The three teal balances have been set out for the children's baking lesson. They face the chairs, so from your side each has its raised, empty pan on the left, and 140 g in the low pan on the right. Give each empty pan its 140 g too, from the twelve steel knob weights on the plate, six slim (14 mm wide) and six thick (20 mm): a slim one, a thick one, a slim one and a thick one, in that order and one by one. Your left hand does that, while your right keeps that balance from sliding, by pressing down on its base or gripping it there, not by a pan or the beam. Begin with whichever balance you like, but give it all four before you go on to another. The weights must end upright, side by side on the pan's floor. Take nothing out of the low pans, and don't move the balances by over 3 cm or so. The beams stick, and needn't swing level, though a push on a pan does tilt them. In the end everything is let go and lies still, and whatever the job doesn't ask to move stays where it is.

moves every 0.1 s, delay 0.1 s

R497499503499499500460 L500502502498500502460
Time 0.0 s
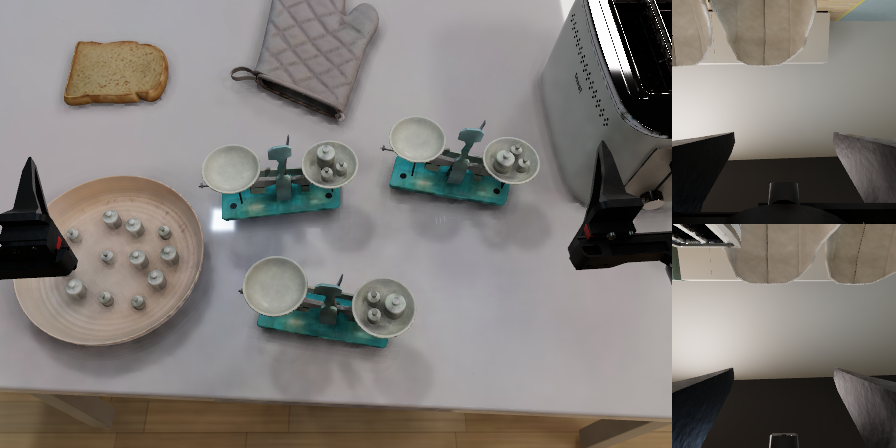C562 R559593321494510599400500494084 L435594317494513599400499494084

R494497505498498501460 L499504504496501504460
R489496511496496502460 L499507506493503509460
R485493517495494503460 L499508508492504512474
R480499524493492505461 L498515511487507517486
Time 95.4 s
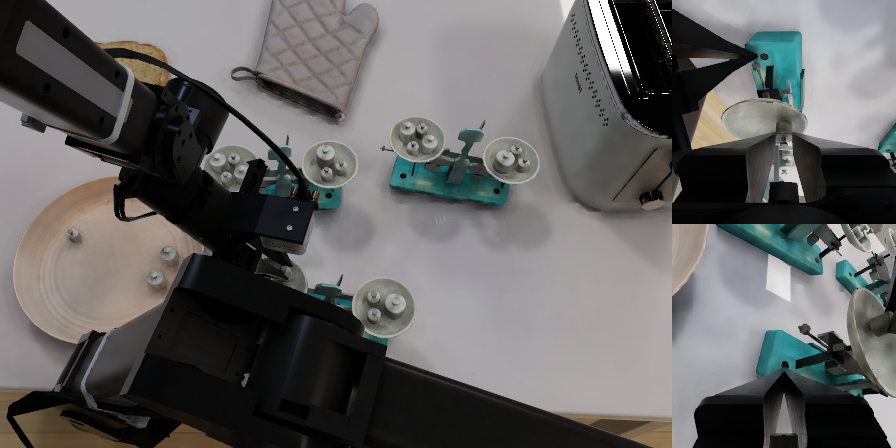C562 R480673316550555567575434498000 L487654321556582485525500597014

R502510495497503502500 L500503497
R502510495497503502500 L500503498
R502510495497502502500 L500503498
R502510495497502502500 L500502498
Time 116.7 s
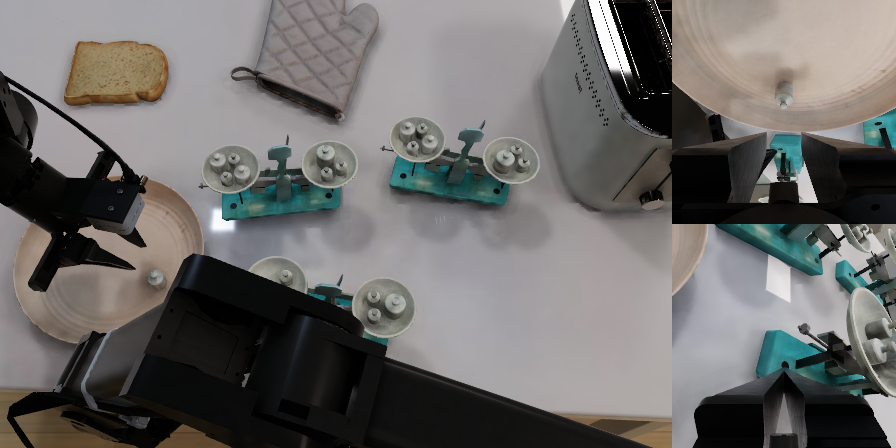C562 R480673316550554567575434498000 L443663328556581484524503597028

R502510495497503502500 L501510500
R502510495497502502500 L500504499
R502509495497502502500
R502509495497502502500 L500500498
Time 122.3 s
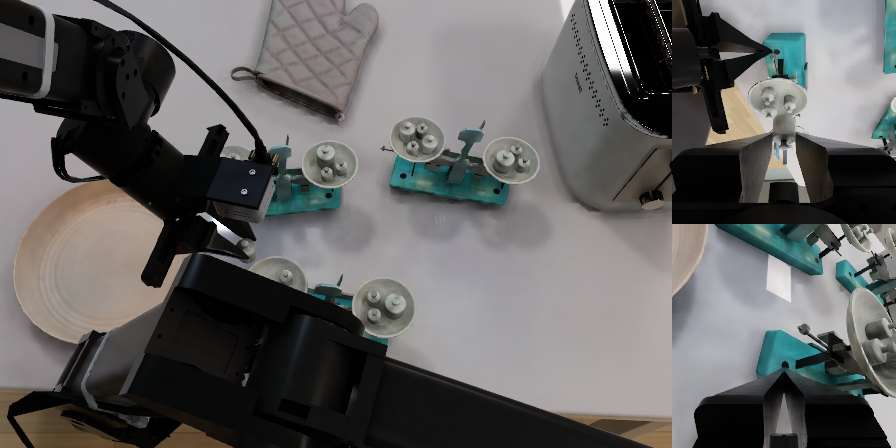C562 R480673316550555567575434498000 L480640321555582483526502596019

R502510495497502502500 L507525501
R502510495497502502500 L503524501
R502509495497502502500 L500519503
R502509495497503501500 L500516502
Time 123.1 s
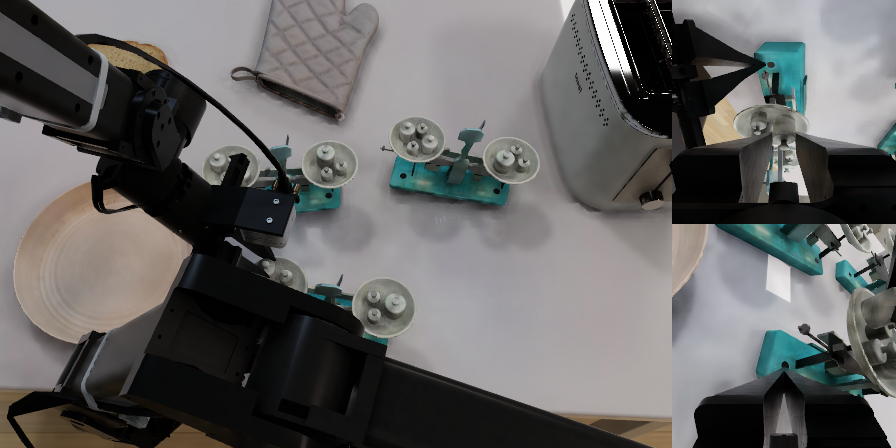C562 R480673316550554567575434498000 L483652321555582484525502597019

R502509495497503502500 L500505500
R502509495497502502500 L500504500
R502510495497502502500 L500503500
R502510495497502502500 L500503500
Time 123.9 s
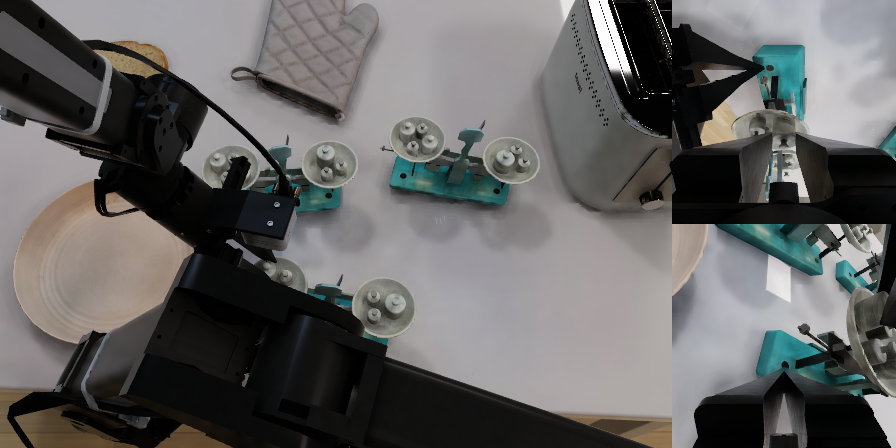C562 R480673316550554567575434498000 L483653321555582484525502597019

R502510495496502502500
R502509495497503502500
R502509495497503501500
R502509495497503502500
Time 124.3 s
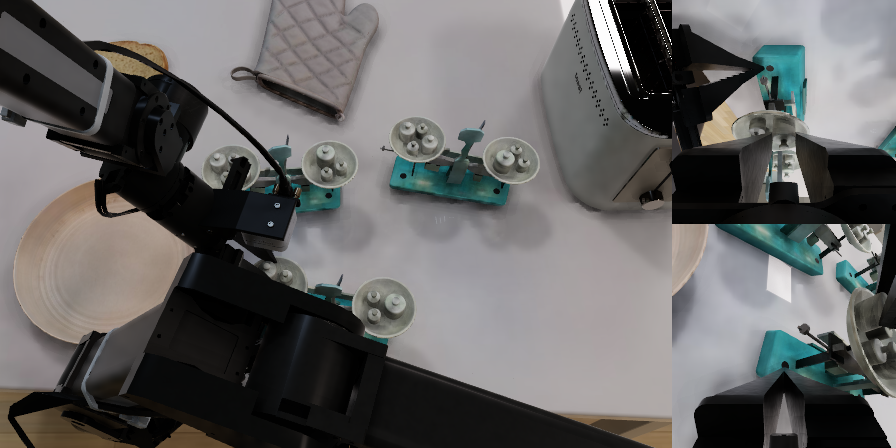C562 R480673316550554567575434498000 L483653321555582484525502597019

R502509495497503502500
R502510495497503502500
R502510495497502502500 L500502500500500500514
R502509495497502502500 L500503500
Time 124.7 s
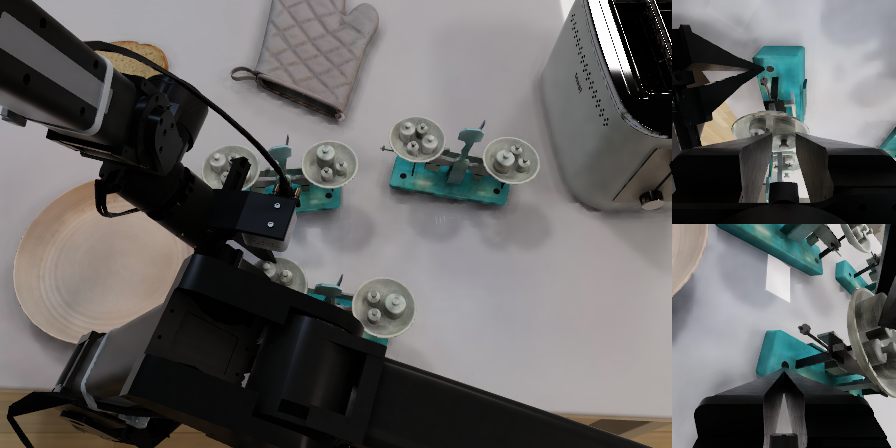C562 R480673316550554567575433498000 L483653321555582484525502597021

R502509495496503502500 L500501500
R502509495497503502500 L500498500500500500492
R502510495497503502500 L498488501500500500491
R502510495497502502500 L497479501500500500495
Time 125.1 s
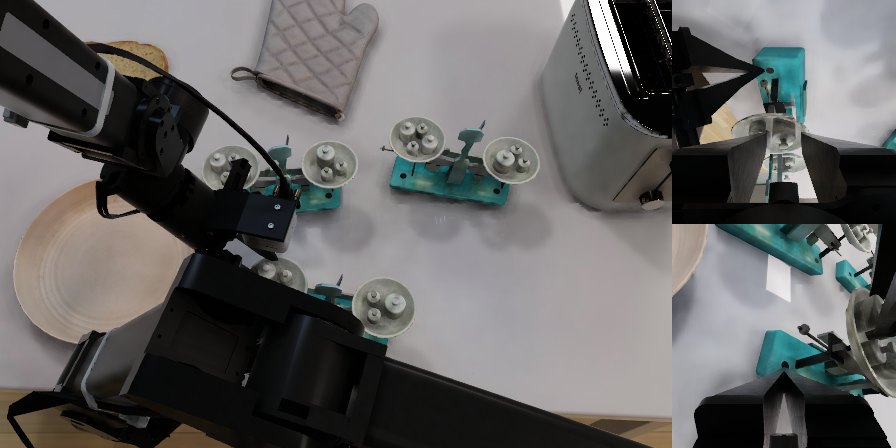C562 R480673316550554567575434498000 L483653321555582484525502597027

R502509495497502502500 L490473503501499499500
R502509495497502502500 L484474503501498499500
R502509495497503502500 L470483504500495500526
R502509495496503501500 L460490504500494499526
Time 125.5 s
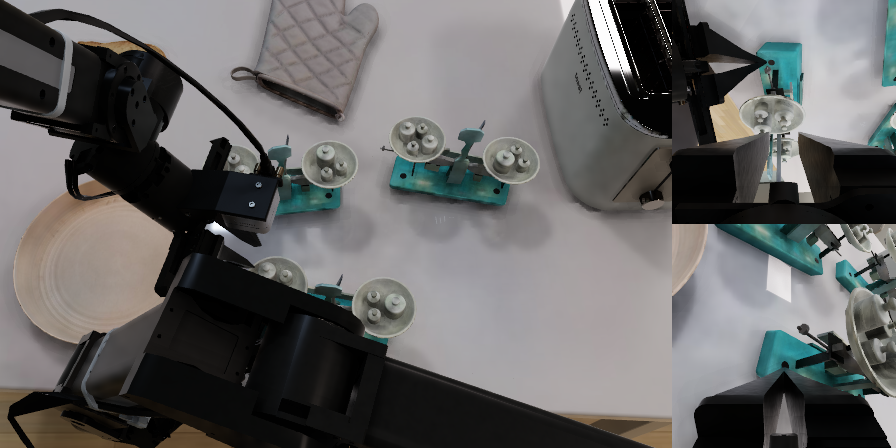C562 R480673316550555567575434498000 L478645322555582487522501598029

R502509495496502502500 L455498503500493499515
R502510495497502502500 L458501503500494499500
R501503498499501501500 L468501502500496499500
R500496500500500500500 L474502500500497499500
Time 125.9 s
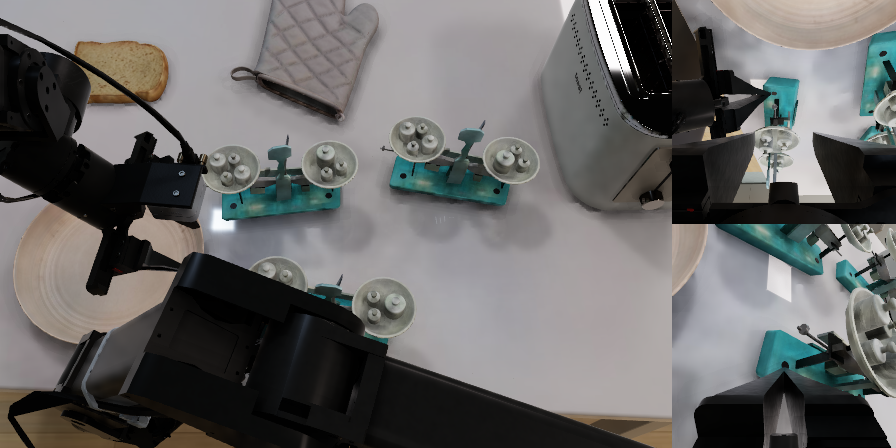C562 R480673316550555567575434498000 L461645324556583492511502599049

R497493497 L482501500
R494490493 L486501500501499499500
R491487490 L491500500
R490486490 L494499500
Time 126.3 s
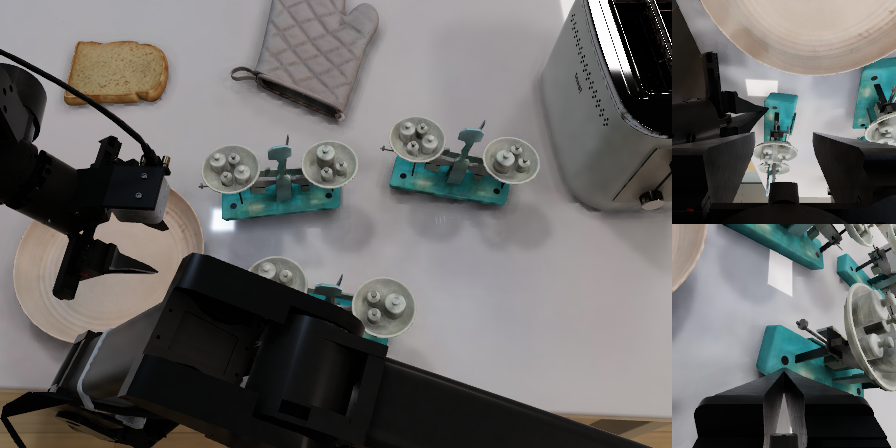C562 R479672314550557565576435498000 L454646324556583494508501600049

R492489492502499498520 L497499499
R495492495502499498520
R497493498503499498514
R496493499503498499500
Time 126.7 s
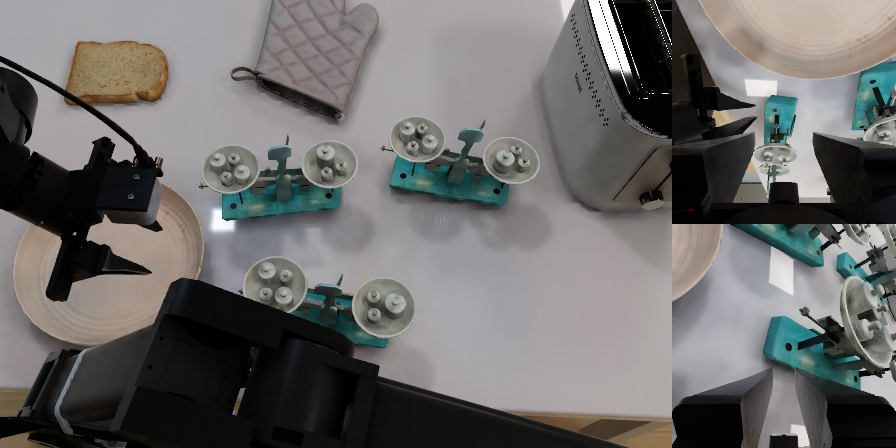C562 R477671310550557565576435499019 L453646324556582495508501600049

R497493500503498498500
R498494501502498498500
R499494502502498498500
R499494503
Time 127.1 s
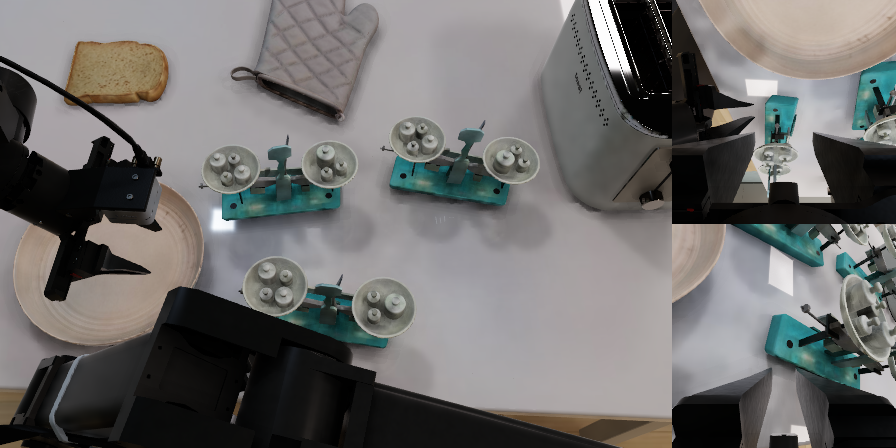C562 R476670309550557565576435498019 L453646324556582494508501600049

R499494503502498499500
R499494503502499499500
R499495503503499499500
R498495503
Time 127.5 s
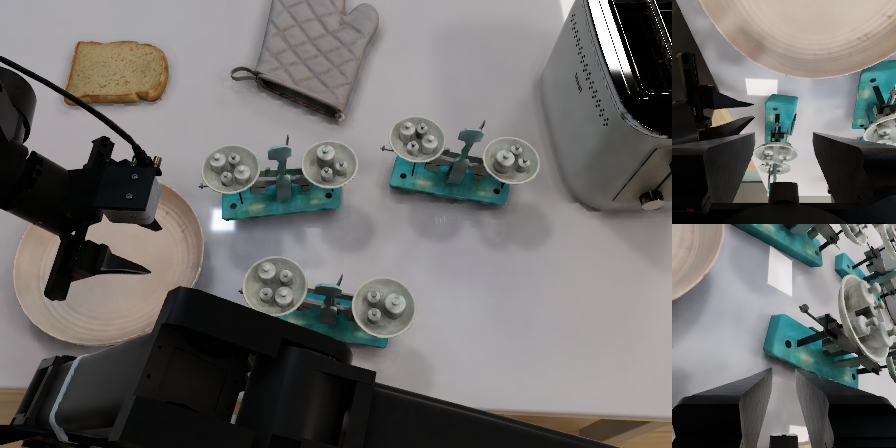C562 R476669310551556566575434498019 L453646324557582494508501600049

R500498501
hold
hold
hold
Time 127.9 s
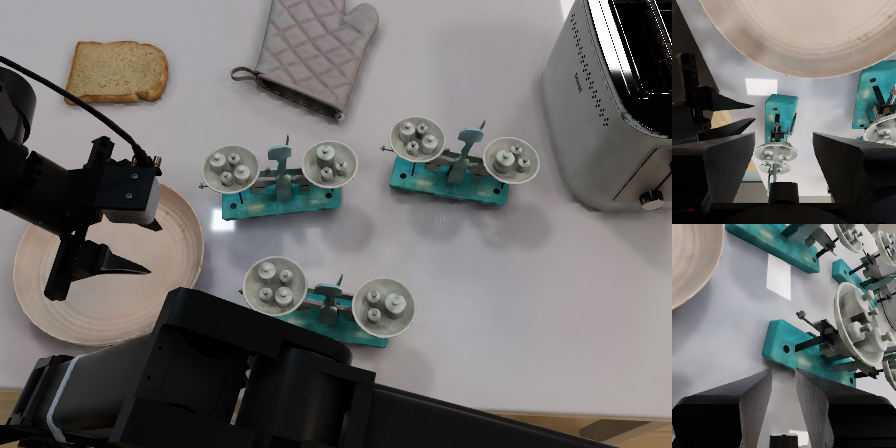C562 R476669310550555567575434498019 L453646324557582494508501600049

hold
hold
hold
hold
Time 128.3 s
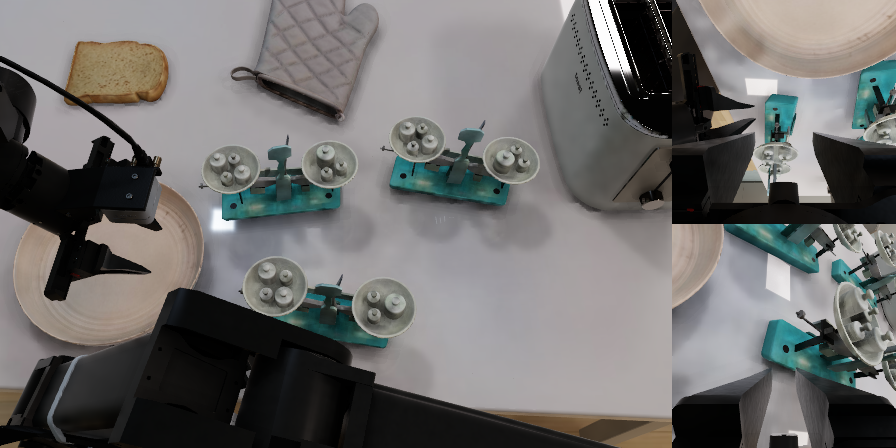C562 R476669310551555567575434498019 L453646324557582494508501600049

hold
hold
hold
hold
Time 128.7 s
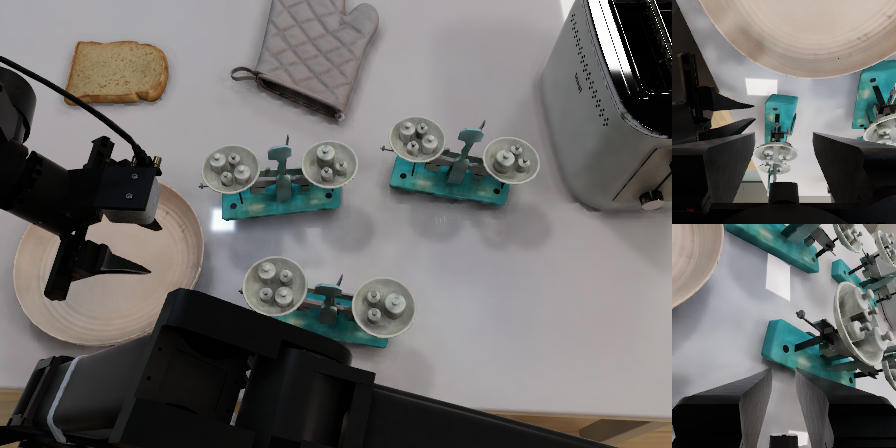C562 R476669310551555567575434498019 L453646324557582494508501600049

hold
hold
hold
hold
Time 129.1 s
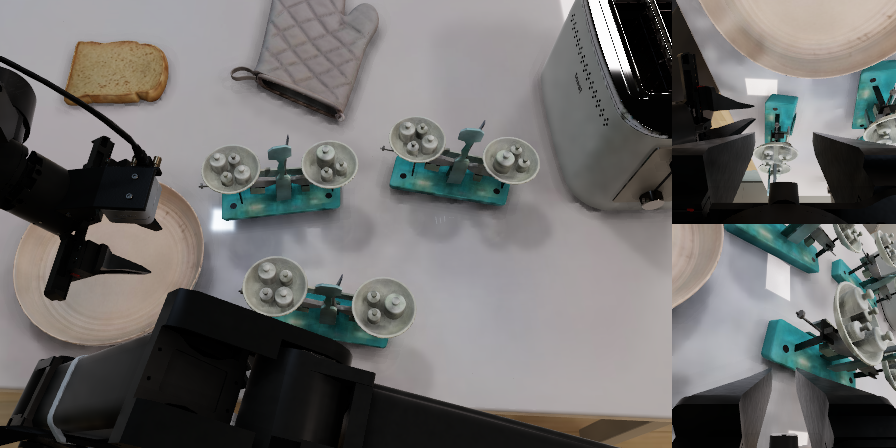C562 R476669310551555567575434498019 L453646324557582494508501600049

done
